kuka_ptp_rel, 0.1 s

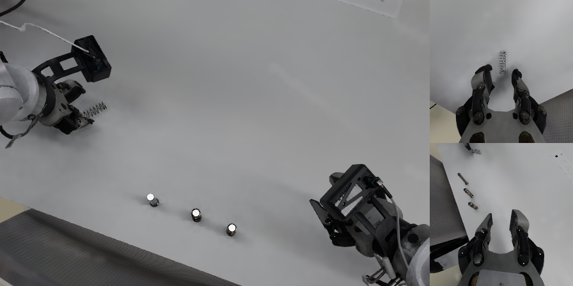R joints -64 -34 54 -106 -38 -32 33, 417 -132 151, 34 74 -57, 91 -42 0, 38. L joints 28 -32 -6 -87 21 -7 -43, 441 300 38, 26 -21 -94, -63 -78 0, 40. Camera 237 -25 926, 25 9 -96, 34 -94 0

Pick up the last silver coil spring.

R: PTP_REL {A1 -0.02, A2 0.03, A3 0.04, A4 0.00, A5 0.07, A6 -0.01, A7 0.02}
R: GRIP(39.6)
L: PTP_REL {A1 0.19, A2 -0.51, A3 0.13, A4 0.67, A5 0.16, A6 -0.06, A7 0.31}
L: GRIP(39.8)
